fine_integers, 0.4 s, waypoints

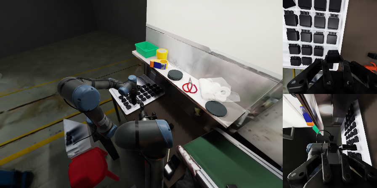R 389 195 255, 39 92 0, -1 0 -100, 40. L 403 354 103, 0 0 -100, 14 -99 0, 43. Camera 74 -312 972, 37 59 -71, 85 -53 0
38865,19462,25457,-15506,3194,-3106,3955,40313,35371,10324,-31323,-2274,-76,4345

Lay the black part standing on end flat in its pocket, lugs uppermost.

38853,19468,25532,-15482,3181,-3107,4026,40220,36375,8466,-31414,-756,-86,322
